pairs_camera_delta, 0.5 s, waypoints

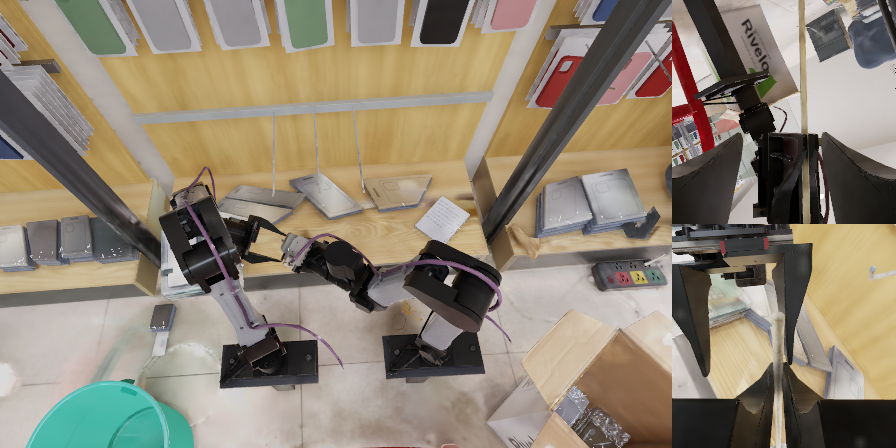R -107 44 966, -81 -42 40, 46 -89 -1, 6. L -138 57 984, 80 28 52, 30 -95 5, 59. Camera 1282, -2 -48 -88

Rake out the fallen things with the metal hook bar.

R: position x=-14 y=+12 z=-12 rotation rx=+2.3 ry=-10.5 rz=-10.1 grip=-6 | L: position x=+15 y=+1 z=+15 rotation rx=-0.5 ry=+8.7 rz=-1.8 grip=+1
